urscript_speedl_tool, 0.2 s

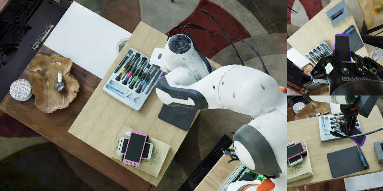R 117 1270 369, 3 100 -4, 40 -5 -91, 67. Camera 1643, 0 97 24, 100 0 0

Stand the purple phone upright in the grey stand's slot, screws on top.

speedl(in_tool([0.103, -0.022, -0.013, -0.01, -0.43, -0.13]), a=5)
rq_move(179)
